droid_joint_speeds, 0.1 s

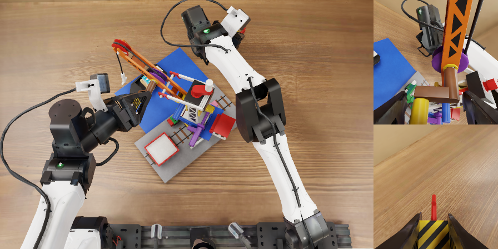R joints 25 162 144 -49 56 62, 593 -135 52, 53 -67 -52, -78 -63 2, 26. L joints -2 58 29 7 39 -36, 312 136 228, 71 -65 -28, -27 -62 74, 54. Camera 29 21 890, 31 1 -95, -1 -100 -1

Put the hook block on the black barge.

[0.00, 0.00, 0.00, 0.00, 0.00, 0.00, 1.00, 0.01, -0.02, 0.00, -0.02, 0.01, 0.01, 0.41]
